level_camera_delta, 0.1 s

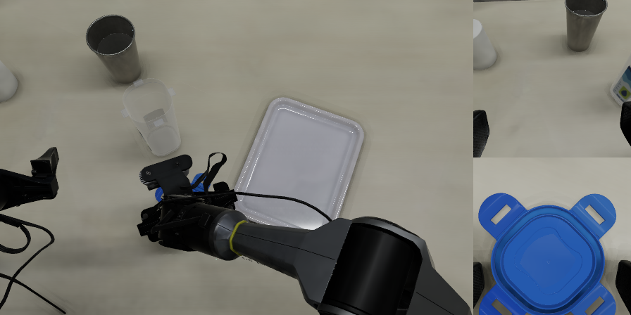R -83 757 186, -7 95 31, 94 -4 33, 99. L -306 559 208, 0 65 76, 100 0 1, 99. Camera 782, 0 94 35, 100 0 0

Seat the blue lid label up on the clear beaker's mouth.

R497508507500501503501 L500500500500500500500
